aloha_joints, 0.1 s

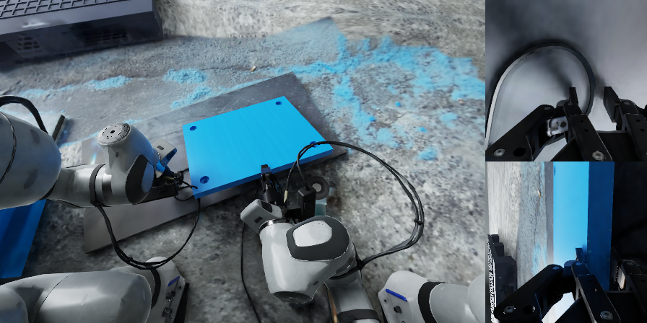R joints -30 -64 100 -148 -32 180 20, 332 55 148, 88 10 -46, -44 -17 -88, 28. L joints 6 -3 -6 -171 -6 164 -9, 301 387 36, -6 -2 -100, -26 97 0, 33. Camera 104 98 728, 41 5 -91, 5 -100 -3
[0.096, -0.048, -0.102, -2.981, -0.101, 2.871, -0.153, 0.37, -0.522, -1.119, 1.752, -2.578, -0.555, 3.142, 0.341, 0.32]

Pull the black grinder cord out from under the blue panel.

[0.096, -0.046, -0.103, -2.981, -0.103, 2.874, -0.153, 0.34, -0.522, -1.119, 1.752, -2.578, -0.555, 3.142, 0.341, 0.00]
